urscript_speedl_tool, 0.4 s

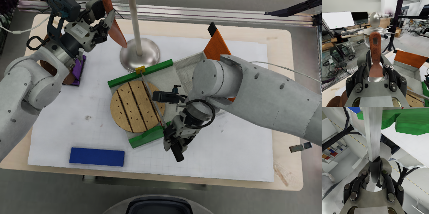R 22 739 125, -44 77 -47, 82 56 15, 13. L -126 561 427, 64 -2 77, 77 1 -64, 25. Camera 906, 0 95 31, 100 0 0

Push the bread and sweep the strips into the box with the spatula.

speedl(in_tool([0.000, 0.000, 0.000, 0.00, 0.00, 0.00]), a=5) # right
rq_move(255) # right
speedl(in_tool([0.002, 0.000, -0.021, 0.00, 0.00, 0.00]), a=5) # left
rq_move(255) # left
